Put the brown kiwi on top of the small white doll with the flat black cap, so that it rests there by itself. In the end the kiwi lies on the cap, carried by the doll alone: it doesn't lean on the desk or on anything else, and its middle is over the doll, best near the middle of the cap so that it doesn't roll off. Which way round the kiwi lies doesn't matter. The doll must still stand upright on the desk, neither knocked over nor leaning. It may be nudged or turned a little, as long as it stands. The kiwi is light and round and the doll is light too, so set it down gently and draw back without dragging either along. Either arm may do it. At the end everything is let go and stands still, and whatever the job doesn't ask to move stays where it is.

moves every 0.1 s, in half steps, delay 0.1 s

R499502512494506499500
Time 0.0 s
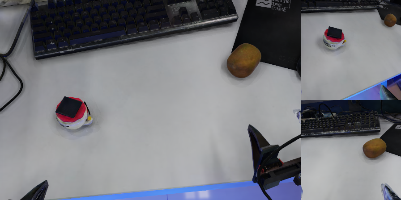C556 R547626328462526589593515535083 L456629307544541580589469467084

R498502522486512500500
R497490544479522504500
R495480560477530506500
R494484574469538507500
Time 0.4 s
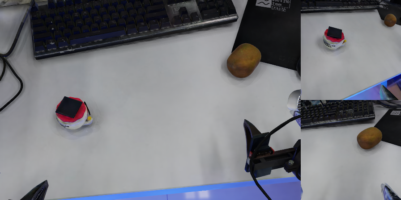C556 R547630332472541587596516524083 L456629307544541580589469467084

R493490582463544506500
R493500582457546505500
R496510576453546503500
R500516572451548503500
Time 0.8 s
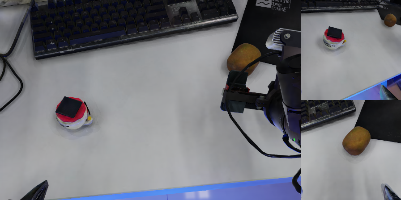C556 R544629348493563578598519493083 L456629307544541580589469467084

R502518571450548501500
R505522567450546501500
R505526561448546500500
R505530547452540501500
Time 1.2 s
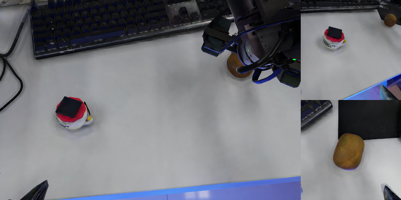C556 R543631365513583554591512459083 L456629307544541580589469467084

R504530535458536501500
R508526515468526501500
R508522503476518499500
R505510494486510498500
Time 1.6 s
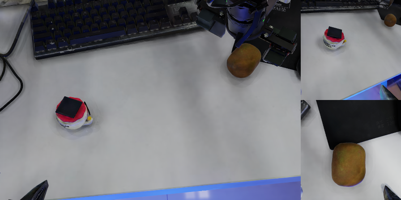C556 R544637373521593530580501440083 L456629307544541580589469467084

R503502492494504499500
R501498492
R500498496
R500496496
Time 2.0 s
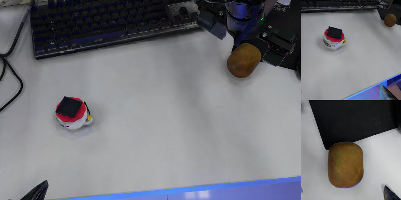C556 R544638373522594526579498438083 L456629307544541580589469467084

R500496496
R500498496
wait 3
R504516504
R507534511
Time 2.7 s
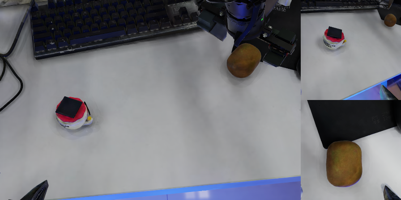C556 R544638372522594525578498438083 L456629307544541580589469467084

R510554517
R512566519
R510558519500498500494
R508548517500498500494
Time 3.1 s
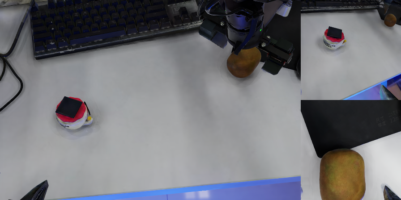C556 R546647374522594524578498437082 L456629307544541580589469467084

R505532513500498500487
R503522506500498500487
R502512502500498500487
R502510500500500500487
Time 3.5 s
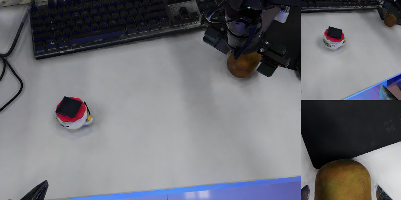C556 R547652376522594525578499437066 L456629307544541580589469467084

R502508500500500500487
R502508500498500500487
R502506500498498500487
R502506500500498498487
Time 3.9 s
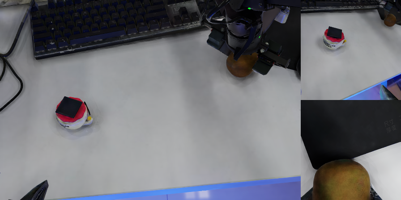C556 R547652376521594525578499437048 L456629307544541580589469467084

R502504500500500498487
R502504500500500498487
R502502500500500498494
R502502500500500498494
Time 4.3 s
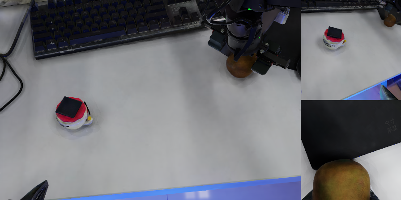C556 R547653376521595525578499437045 L456629307544541580589469467084

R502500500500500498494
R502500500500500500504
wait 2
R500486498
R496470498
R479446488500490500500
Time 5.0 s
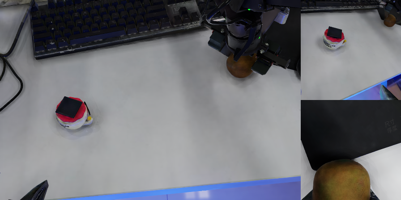C556 R547652376522595524578498437045 L456629307544541580589469467084

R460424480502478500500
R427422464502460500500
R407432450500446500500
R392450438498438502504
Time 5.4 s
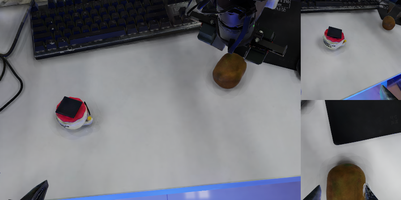C556 R538640372518594529588498452041 L456629307544541580589469467084

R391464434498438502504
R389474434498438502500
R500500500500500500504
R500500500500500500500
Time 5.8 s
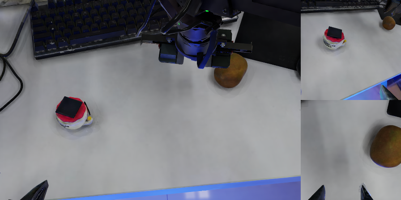C556 R519635361507594533599498486034 L456629307544541580589469467084

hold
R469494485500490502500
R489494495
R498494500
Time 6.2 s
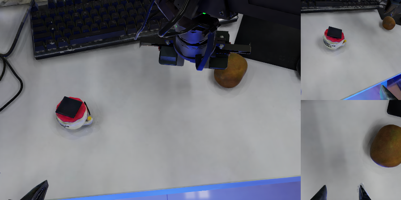C556 R520635361509594533599496485031 L456629307544541580589469467084

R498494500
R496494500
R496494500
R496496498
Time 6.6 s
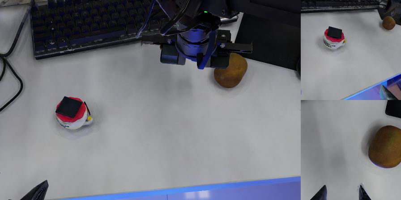C556 R520635362509594533599496485031 L456629307544541580589469467084

hold
hold
hold
hold
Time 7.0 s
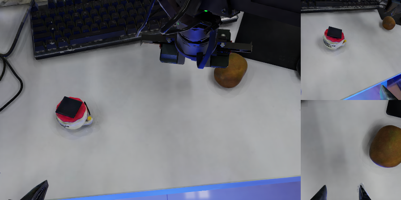C556 R520635362508594533599497485031 L456629307544541580589469467084

R510502503500506502540
R521504506500512502540
R539508510500522502538
R551510514500530502519
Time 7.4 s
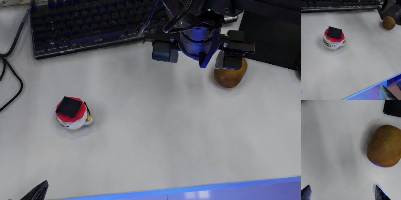C556 R522635362509594532598497481070 L456629307544541580589469467084

R556516518500536502507
R558522518500538502500
R550538518500538502500
R542552521500540502500
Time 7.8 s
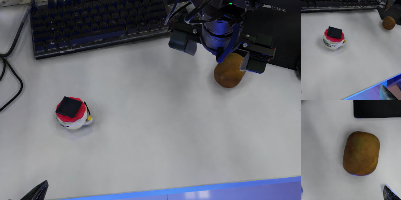C556 R532637365513595529592499460082 L456629307544541580589469467084

R528562521500526500500
R520562520500512498500
R514554520502504498494
R512546517502502498494
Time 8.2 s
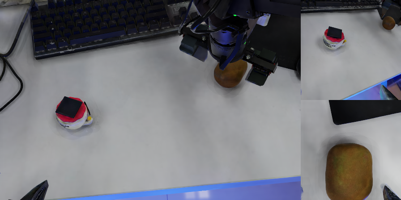C556 R537648368516595526585500448081 L456629307544541580589469467084

R509532513502500498487
R507524509500500498487
R506514505500500498487
R504510502500500498487
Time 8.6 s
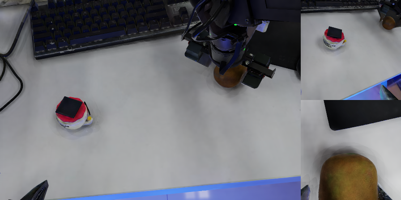C556 R538653370516595527585500447065 L456629307544541580589469467084

R504508502500500498487
R504508500500500498487
R504508500500500498487
R504506500500500498487
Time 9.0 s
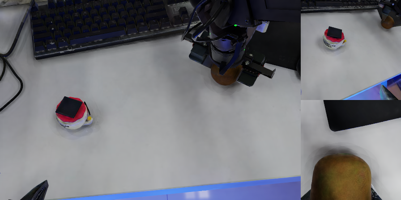C556 R538653370516595527585501447048 L456629307544541580589469467084

R504504500498500498487
R504504500498500498487
R504502500500500498494
R504500500500500498494
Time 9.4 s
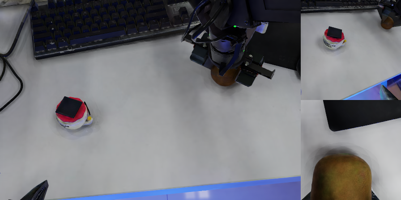C556 R538654370516595527585500447045 L456629307544541580589469467084

R502500500500500498494
R502500500500500500504
hold
hold
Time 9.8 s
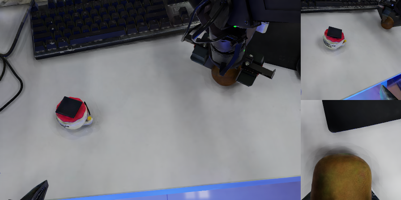C556 R538654370517595527585500447045 L456629307544541580589469467084

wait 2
R496486498
R494470495
R477444485500490500500
R458422479502478500500
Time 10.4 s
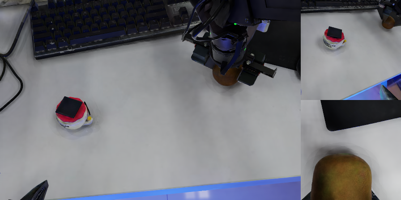C556 R538651369517595526585498448045 L456629307544541580589469467084

R426422460502460500500
R408432444500450500500
R393450432500444500500
R387462429500444502500
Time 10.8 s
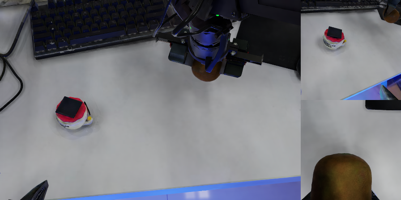C556 R524639361511595531596498472045 L456629307544541580589469467084

R385474429500444502500
R383478429500444502500
R383482429500444502500
R383488429500442502500
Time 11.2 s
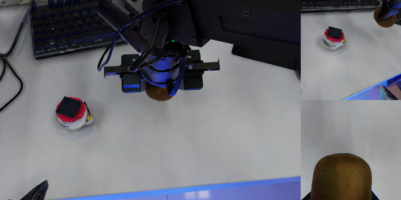C556 R502634347499595533600498508045 L456629307544541580589469467084

R396498434498448500500
R410500444498456502500
R436498461500470502500
R453498471500478502500
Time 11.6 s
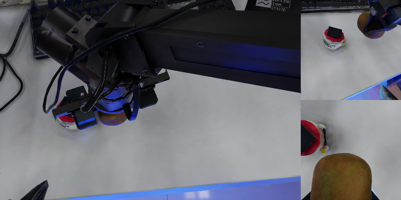C556 R484634336490595530592497539045 L456629307544541580589469467084

R471496487500488502500
R485496494500494504500
R492496497
R492496499
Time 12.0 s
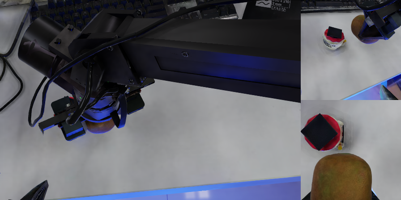C556 R480635333488595530589497545045 L456629307544541580589469467084

R492494499
R492494499
R494494499
R496494500
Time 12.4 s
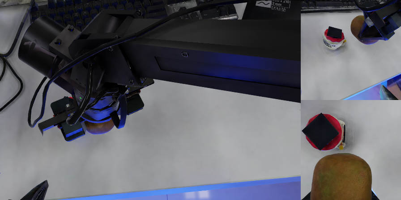C556 R480635333488595529589498546045 L456629307544541580589469467084

R498494500
R498496500
hold
hold
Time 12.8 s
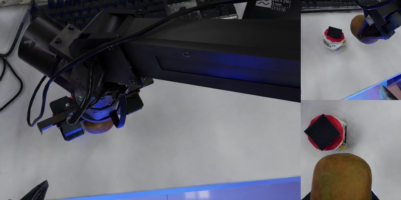C556 R480634333487595529589498546045 L456629307544541580589469467084

hold
R485498510
R472496521
R461506530
R460516532497500494500
R465524528497500494500
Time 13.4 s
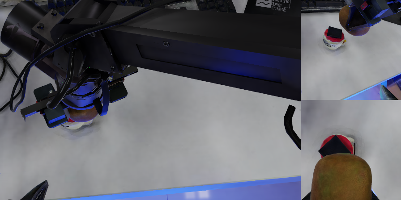C556 R472632338484594531589500546045 L456629307544541580589469467084

R471528523496500496500
R483530512
R491532507
R498526504
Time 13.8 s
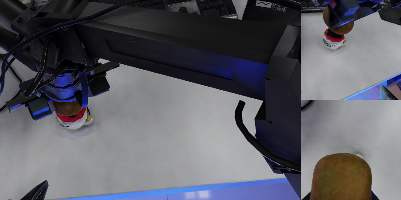C556 R467636342486594530589499546045 L456629307544541580589469467084

R498520502
R500514502
R500516500
R502516498
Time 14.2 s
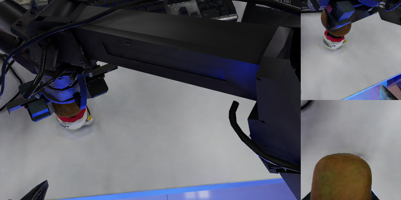C556 R466638343485594530589499546045 L456629307544541580589469467084

R504514498
R504512498
R502512498
R502512498
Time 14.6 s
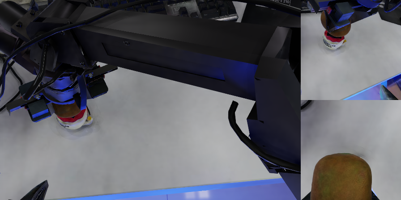C556 R466638343485594530589499546045 L456629307544541580589469467084

R504510498
R502506500
hold
hold
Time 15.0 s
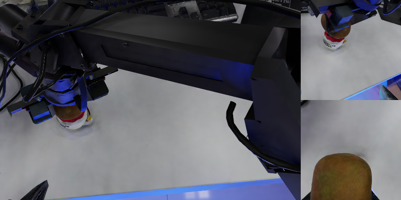C556 R466639343486595529589499546045 L456629307544541580589469467084

R502500500500500498539
R502500500500500498539
R502500500500500498526
R500498500500500500507
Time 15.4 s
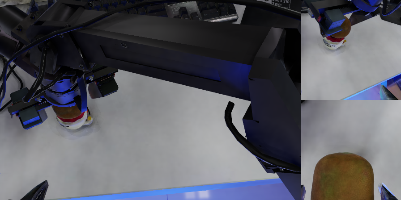C556 R466640343487595529589498546080 L456629307544541580589469467084

hold
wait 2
R502486496
R503472494
R508436485
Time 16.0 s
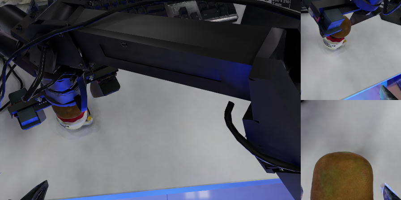C556 R466639342487595528589498546082 L456629307544541580589469467084

R511402475
R511408477
R510434481
R511474489
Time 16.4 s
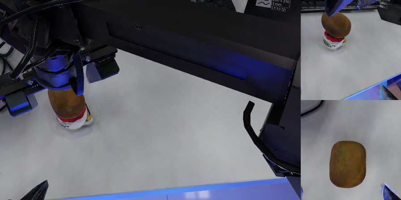C556 R467624339486595529588499547082 L456629307544541580589469467084

R507490495
R502494498
R500494498
R500494498
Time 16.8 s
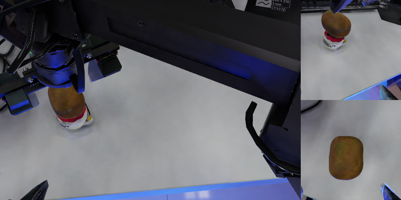C556 R468623338487595528588498547082 L456629307544541580589469467084

R500494500
R500496500
R500496500
hold
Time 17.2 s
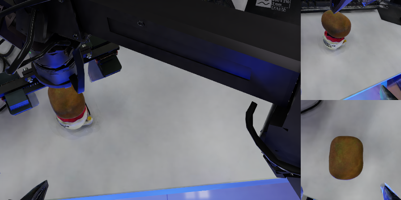C556 R468622338487595529589498546083 L456629307544541580589469467084

hold
hold
hold
hold
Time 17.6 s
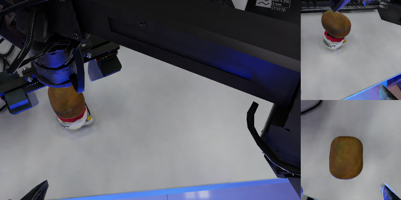C556 R468622338487595529589498546083 L456629307544541580589469467084

hold
hold
hold
hold
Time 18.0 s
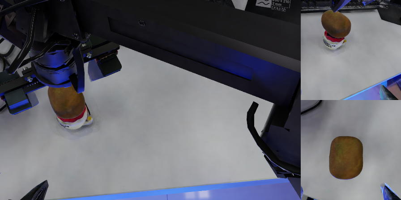C556 R468622338487595529589498546083 L456629307544541580589469467084

hold
hold
hold
hold
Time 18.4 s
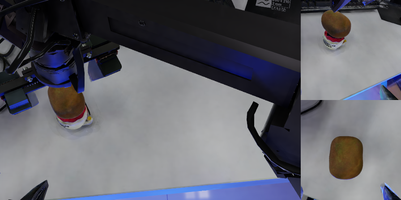C556 R468622338487595529589498546083 L456629307544541580589469467084

done
